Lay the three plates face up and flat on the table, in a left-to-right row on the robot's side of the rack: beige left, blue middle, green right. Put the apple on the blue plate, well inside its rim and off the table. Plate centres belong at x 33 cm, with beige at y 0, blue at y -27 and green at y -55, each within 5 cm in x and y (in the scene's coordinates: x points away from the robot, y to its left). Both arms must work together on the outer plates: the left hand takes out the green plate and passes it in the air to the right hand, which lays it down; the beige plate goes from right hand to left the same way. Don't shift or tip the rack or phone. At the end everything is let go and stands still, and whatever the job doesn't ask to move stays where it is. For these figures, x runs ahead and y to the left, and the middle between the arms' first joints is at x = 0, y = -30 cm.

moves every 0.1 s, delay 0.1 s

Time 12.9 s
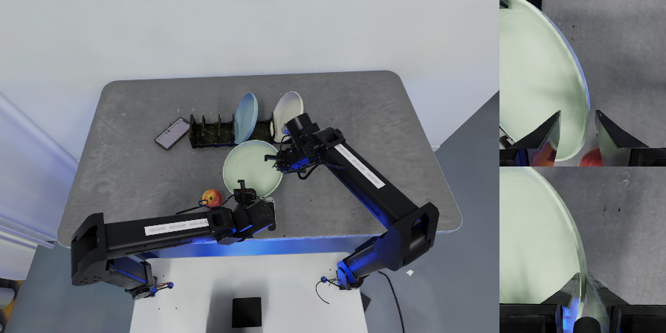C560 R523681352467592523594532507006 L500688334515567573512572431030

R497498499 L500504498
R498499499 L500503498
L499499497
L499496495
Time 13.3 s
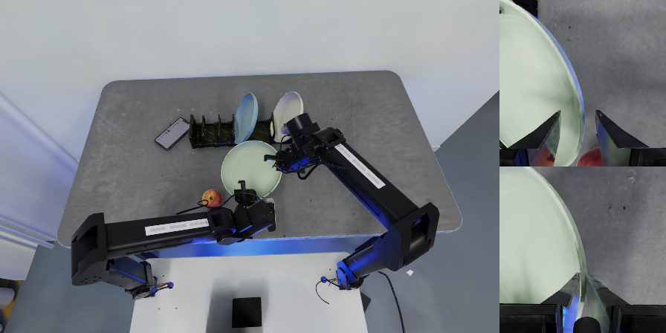C560 R522681351465591522594534507006 L500689333516568572510571430030

R503501500 L497491490
R506503501500500501496 L495486487
R514508502499500502496 L494484492499498497509
R520511502498500503496 L493485499498497495509
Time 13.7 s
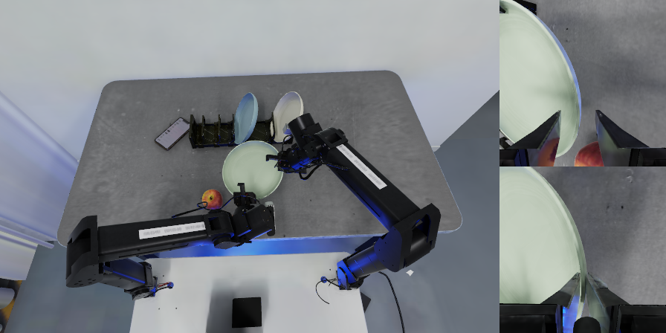C560 R524681351464591522593535507006 L500686329517569571510570430031

R526514502497499503496 L494490511495496492505
R528515502497499503496 L496494520494495489500
R530516502497498504496 L498497528493495487500
R530516502497498504496 L500498530493496486500
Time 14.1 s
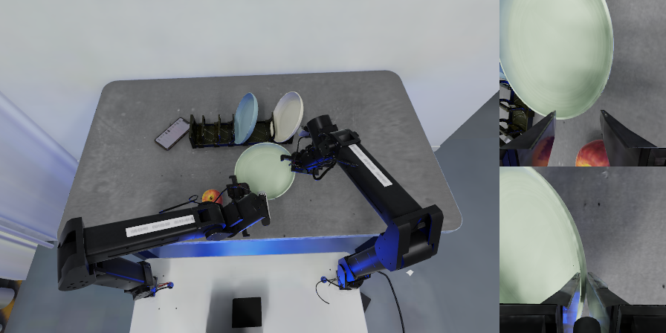C560 R534687352462590519592538503006 L497682334520570568521565427038

R529516502497498504496 L499499531493497486500
R528516501497498504496 L500499530493497486500
R529516501496497505496 L500499530493497486500
R529517500496497505496 L501498530493497486500
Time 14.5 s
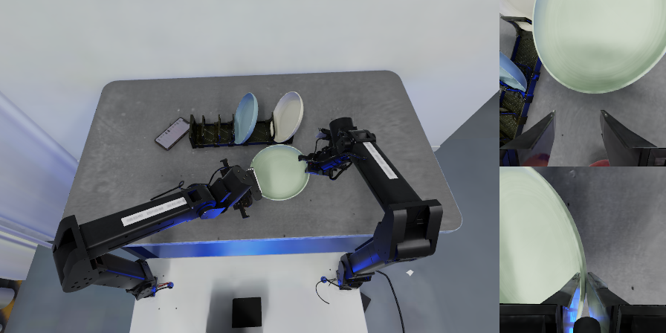C560 R546693355458589515591543501006 L495683346528572563536553423038

R529517499496498505496 L501496531493496485500
R528516499496498505496 L501496531493496484500
R528516499495498505496 L501496531493496485500
R528515499496498505496 L501496531493496485500
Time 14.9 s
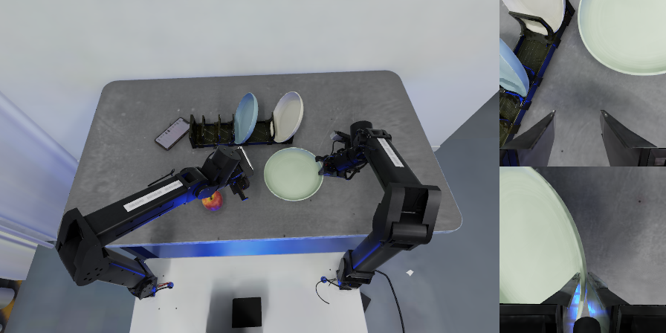C560 R560701356454588510588547499006 L493683359538572558550537422038

R528515499496498505496 L501496531493496485500
R528515499496498506496 L501496531492496484500
R525516499496498506496 L501496531492496484500
R522517498496498506496 L501496531493496485500
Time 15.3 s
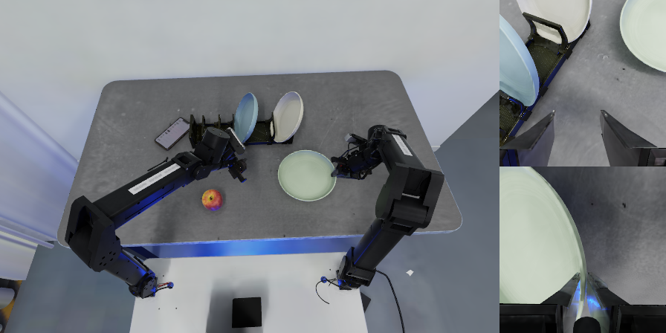C560 R573707358450586506586550497006 L492683371548569555561519423038

R515520498497498505496 L500496531493496485500
R509521497497498504496 L500496530493496485500
R502513498498499503496 L501497520495497490500
R499510498 L503498516496498492500
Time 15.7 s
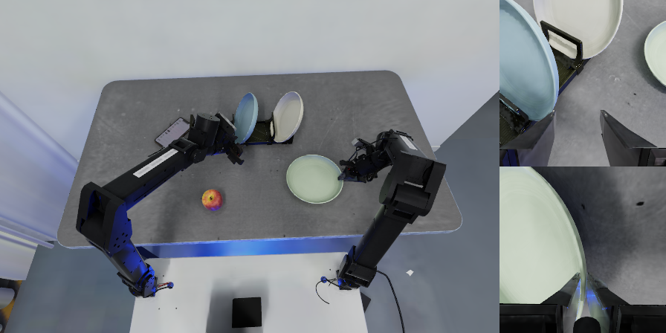C560 R578714358448585503585552496006 L491683381555565553566505425038

R497509497 L504498516497498492500
R497510496 L502499518497498492500
R497506497 L501499512498498495500
R498505497 L503499509499499496500
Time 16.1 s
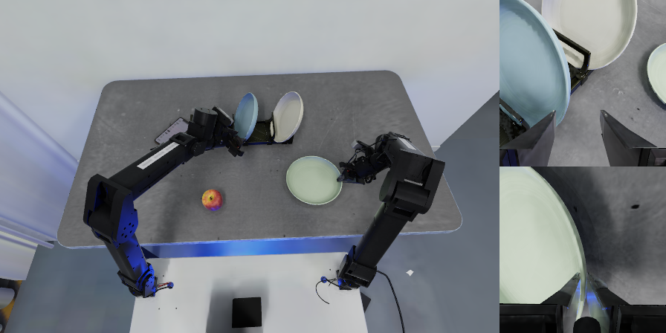C560 R578717358447585503584553497006 L491683386558562552569496427038

R499505496 L504501509499500497500
R499505495 L505502509499500497500
R500505495 L503501508499499497500
R500504495 L503500507
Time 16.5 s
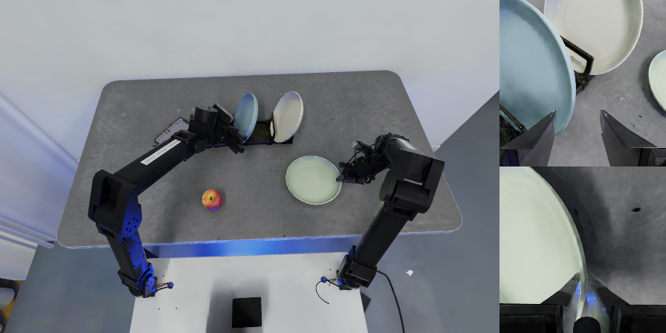C560 R577717359446584504584554497006 L492684389560561551569493428038

R500504495498499500518 L504501506
R500504495498499499518 L505502506
R500503495497499500513 L504501504
R499501496 L502500503
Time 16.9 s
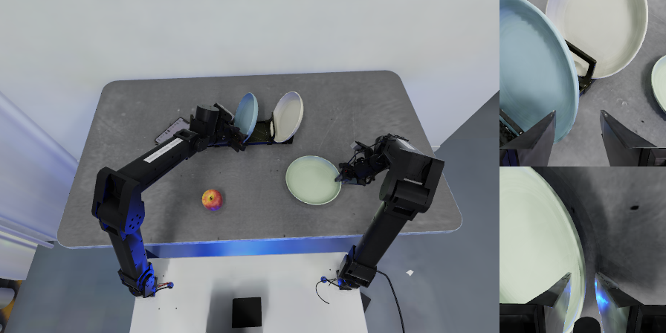C560 R578718358446584503584554497021 L493685391560561551569492429038

R499500497 L501499502
L501499501
L501499501
L501499501
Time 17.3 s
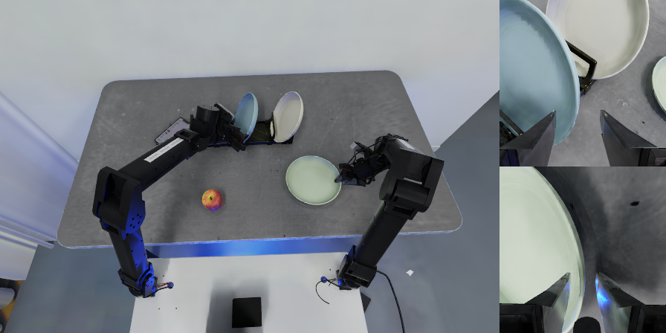C560 R578718358446584502584554496022 L494685391560561552569492429038

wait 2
L502501502
L504502503
L508506505
L511509508
L512511510
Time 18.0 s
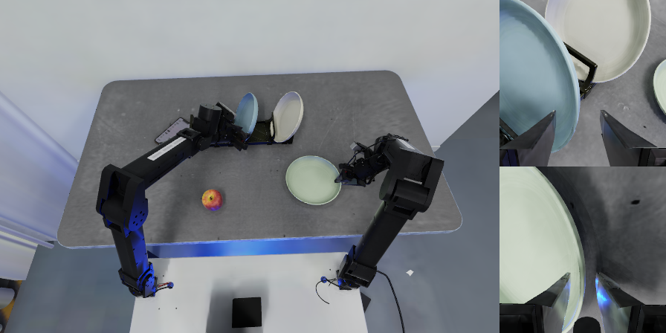C560 R577718357446584501584554496022 L496687393561560551569491428038

L512511510500499499500
L509507508
L505505506
L502502504500499500462
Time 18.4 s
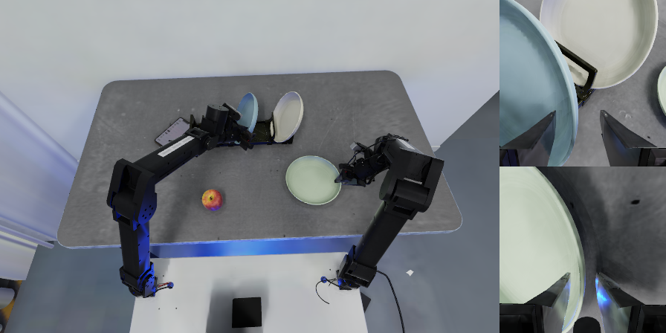C560 R577718357446584501584554496022 L500691396562560551569490428038

L500501502500499501462
L499500501500499501476
hold
hold
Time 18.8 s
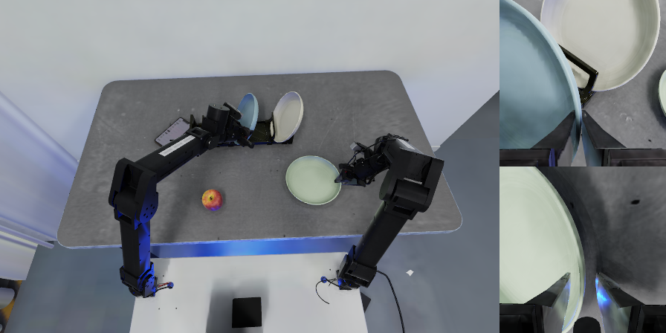C560 R577718357446584501584554496022 L500691397562560551569490429005

hold
L500498500
L501495500
L503487499
L505479497
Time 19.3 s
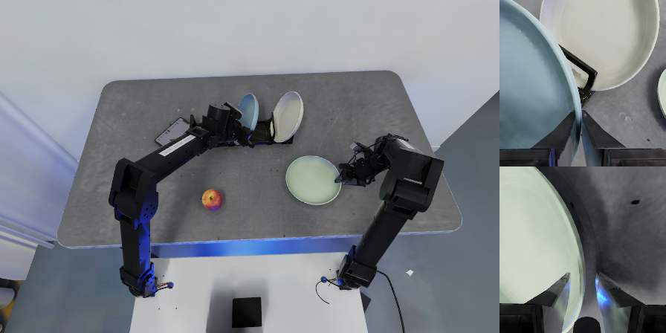C560 R578718357446584501584554496022 L501690396561561551569490429005

R502497500 L507471491
R504494500 L508468486
R507486499501501499500 L508469481
R509480499 L508471477
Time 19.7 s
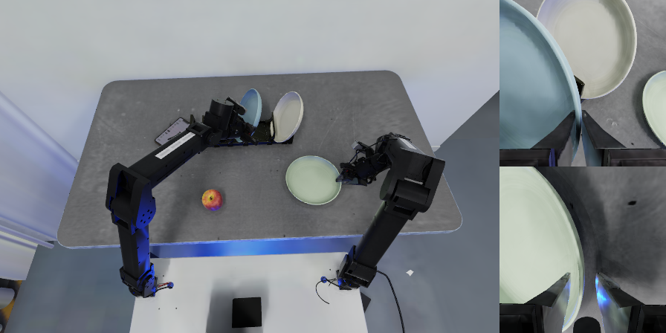C560 R579717358446584502584554496022 L504681393561561551570490429005

R504475500503504496517 L505477476501502503496
R498475500504507494517 L502482477503503505496
R488476502506511491510 L495495478504506510496
R481478504507514488500 L491503477506508514496
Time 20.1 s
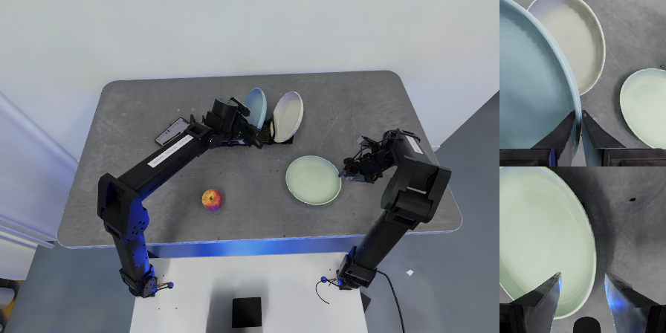C560 R579708357451587509587550494038 L506673384560562550568494427005

R477479506508517487500 L488511476506510517496
R478480509509518487500 L488514476507511518496
R479482512509519487500 L487514477507511518496
R479484515510519487500 L487514477508511518496
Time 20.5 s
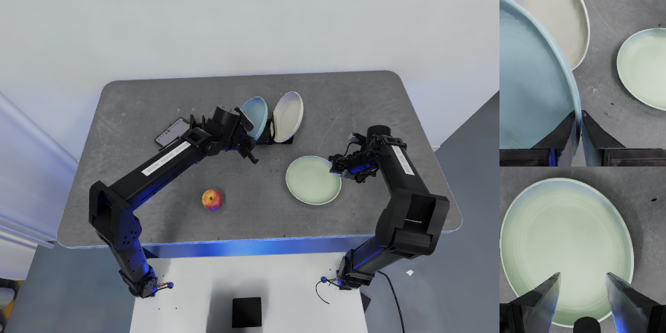C560 R569700358468591525591537483039 L502676375552571547558511419005

R480487519510520487500 L487513477508511518496
R480489522511520487500 L487514477508512519496
R480490524511520486500 L487517477507512519496
R481489525511520486500 L486520477507511519496
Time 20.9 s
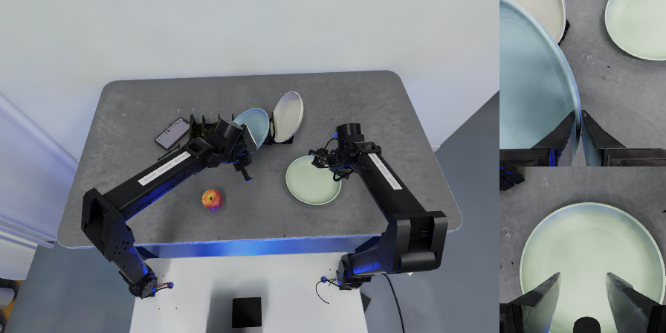C560 R559696362489591539592525469039 L498682365542578546541529414005

R481489526512520487500 L486523477507511518496
R481488526513520487500 L486524478507511518496
R481488525513520487500 L487525479508511517496
R481487524512520486500 L488524480508511517496
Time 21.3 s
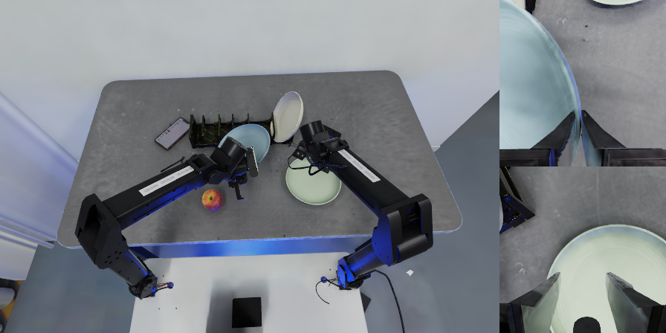C560 R549693370513586550587514453039 L494691356529584546520542411005

R481488522512520486500 L489524480508511517496
R481489521512519486500 L488524480508511517496
R482489520512519486500 L489522482508510515496
R484489518511518487500 L491517486507508513496
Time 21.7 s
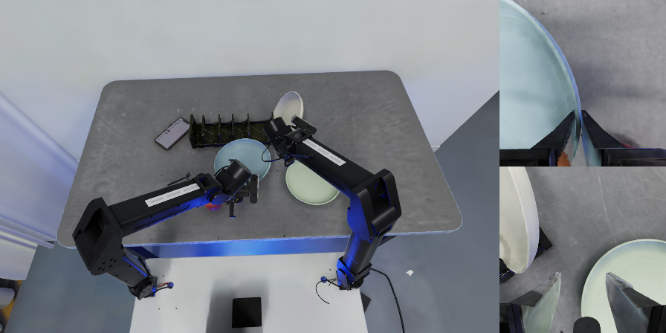C560 R539691378537575555578507438039 L490702347516586549497550413005

R491491511508513491500 L495509493505505508496
R494493509507511492500 L496504497503502504496
R494493511507510492500 L497503498502501503496
R493495510507509492500 L497503498502501503496
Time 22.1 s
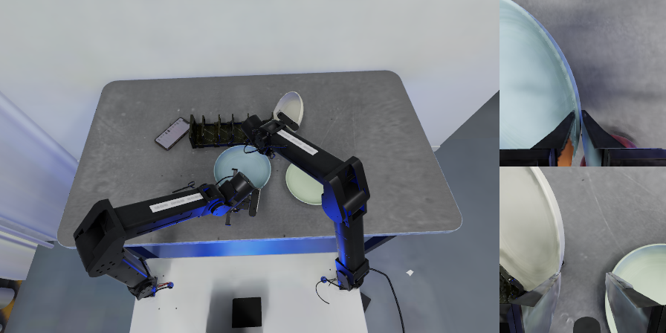C560 R533689384553565554568506427039 L488705343511585552486553416005

R497495506505507493500 L498502498
R500496506505506494500 L498501500
R502498507504505495500
R501499507504505495500
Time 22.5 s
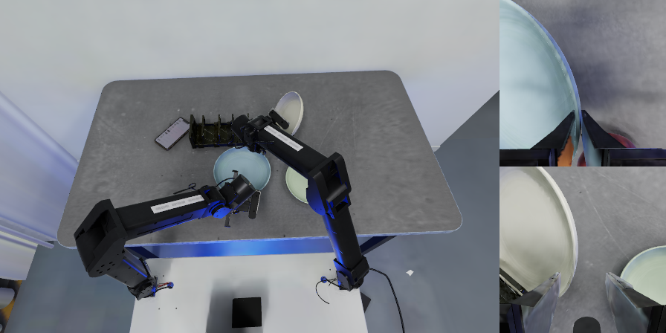C560 R531688386561559553563505422039 L488706343510585552484553417005

R502499507504504496500
R504500505503503496500
R506500505502502497500
R506500504502501498500
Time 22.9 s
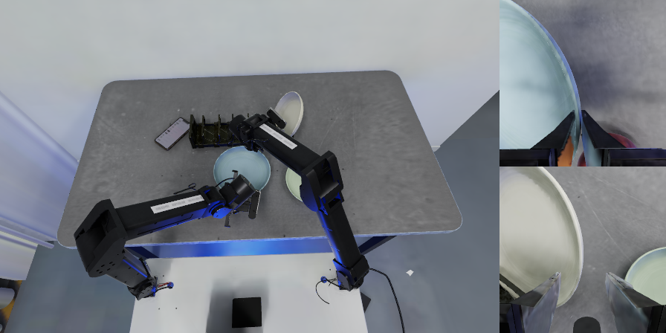C560 R531689388564557552560505420039 L487706343510585552484553417005

R504498503502500498500
R502497502502500498500
R501496502502500498500
R501496502502500498500
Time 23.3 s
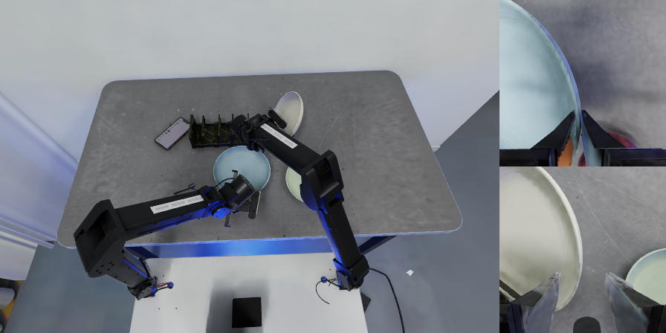C560 R532690389565556551560505420039 L487706343510584553484554417005

R501496501502500498500
R501497501
hold
hold
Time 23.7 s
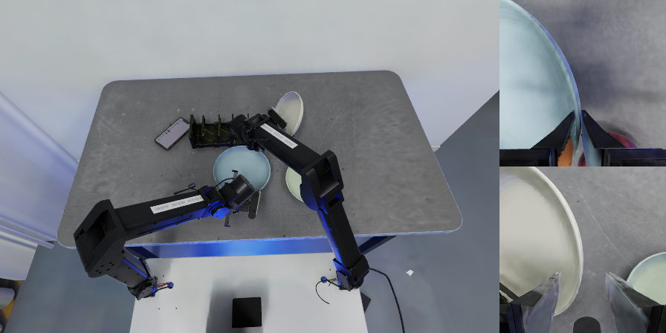C560 R532689389566555552560505420039 L487706343510584553484554417005

hold
hold
R501501501 L500503500
R503503503 L500505500
R508506506 L500512501
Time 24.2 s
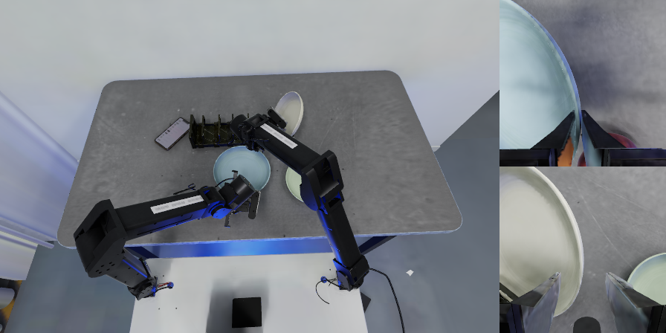C560 R532689390566554552560505420039 L487707343510584553484554417005

R512507509 L501517501499501500496
R513508511 L502521501
R513508511 L503522502
R509506508 L503519501498501499496
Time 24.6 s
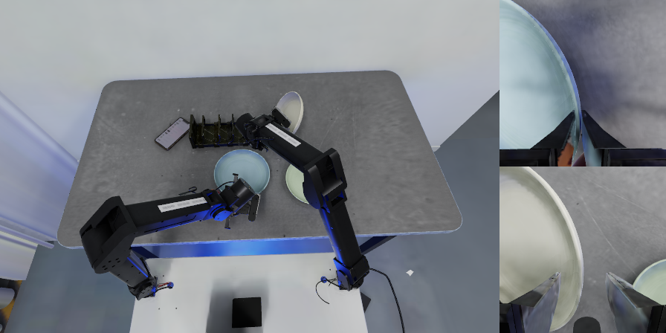C560 R536692393566554552559505420039 L487713343509585552483553417005

R506504506 L503515501
R502502503500500501462 L502509500
R501501501500500501462 L502506499
R500501500500500500476 L501502499499501499518
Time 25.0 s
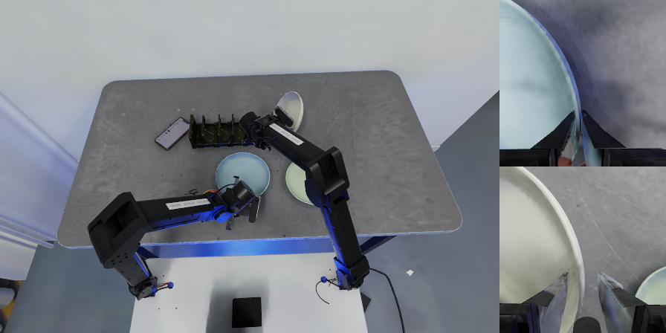C560 R538693395566554552560505420015 L488718344510585552483552417005

L501501499499501499518
L501502499499501499514
L500503498
L500503498
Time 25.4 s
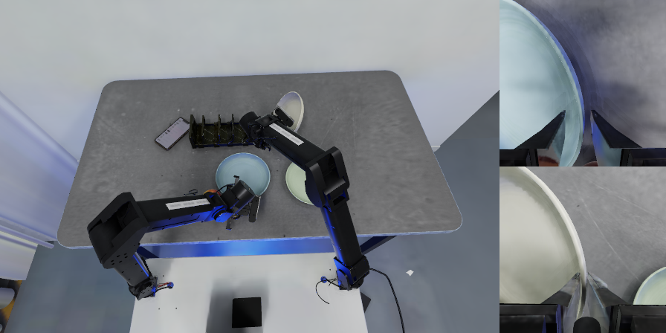C560 R538693395566554552560505420005 L488718344511585552483553417022

L500502498
hold
R502498500 L499498498
R503495500 L499495496
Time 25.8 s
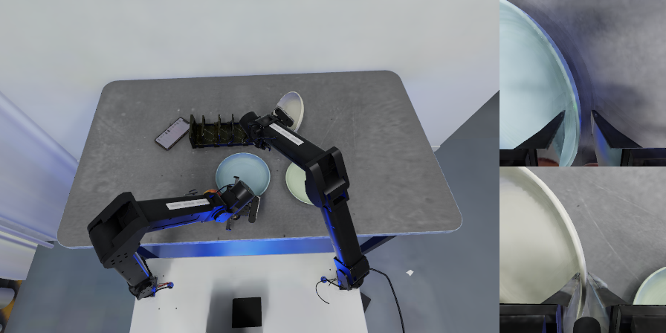C560 R538693395566554552560505420005 L488718344511585551483553417022

R505487498 L497488492
R508479496 L496482489
R511472490 L492478488500499501516
R512468485 L488476489500499501516
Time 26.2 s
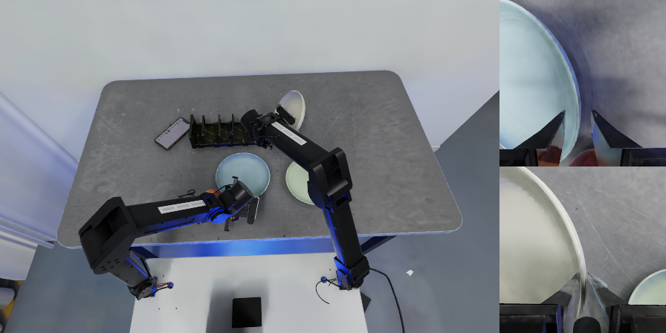C560 R540689393565555552560504420005 L487713341512585551482552417025

R511468480 L483474493500499501510
R510470478 L479475495
R503476476500499502496 L477476497
R498480476500498504496 L476477497
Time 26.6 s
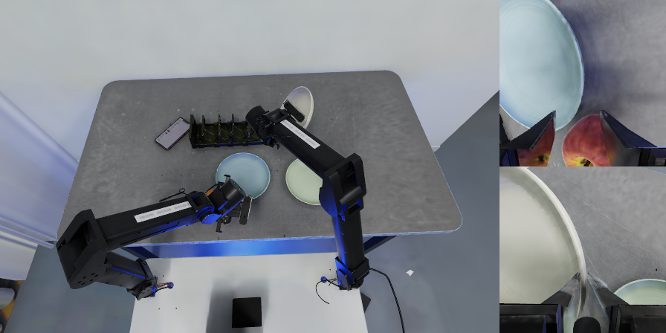C560 R544678386565555552560504420005 L481704338511585552483553417038

R487490475499495509496 L477479496500502500500
R480496475498493511496 L478480497501503500500
R474502475497492514496 L482483498502508499500
R471504476497492514496 L485485499503511498500
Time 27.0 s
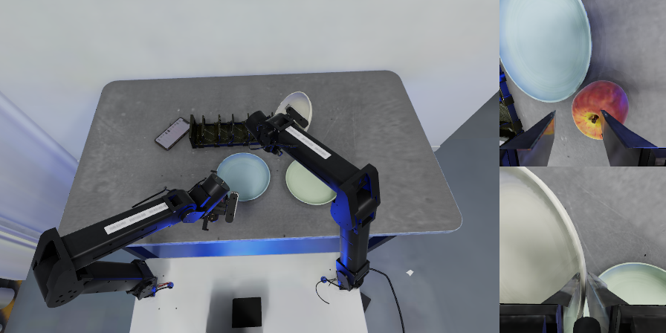C560 R539675376556562554565507425005 L473695337514584553482554418038

R470504476497492515496 L489487499505515497500
R469504476497492515496 L492486501506517495500
R470503476498492516496 L493486502507519495500
R470504476497492516496 L494485502507519495500
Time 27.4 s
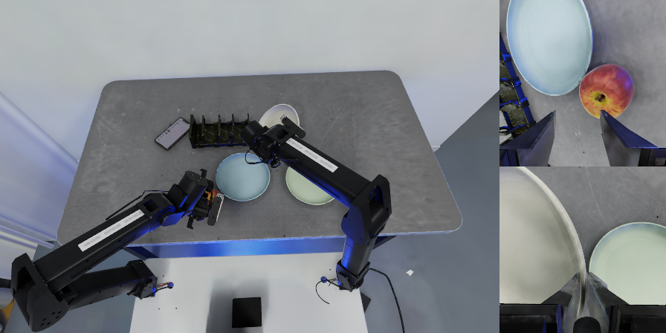C560 R529677366538574555572514432005 L468690337526580554471560425038

R469503477497492516496 L494486501507519495500
R468503477497492516496 L494486501507519494500
R468503476497491515496 L494486500507520494500
R468503476497491516496 L494485500507520494500
